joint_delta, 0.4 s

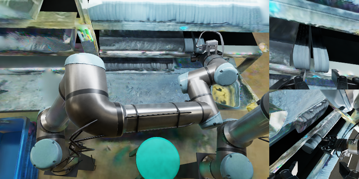R joints -11 -96 131 -36 -51 -132, 284 -513 267, 77 64 -2, -43 54 73, 88. L joints 15 -56 73 -129 -39 -256, 524 -273 289, 81 -3 -59, 10 -98 19, 60. Camera -49 37 962, 45 1 -89, 7 -100 2

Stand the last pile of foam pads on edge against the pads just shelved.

L454391642445493530528
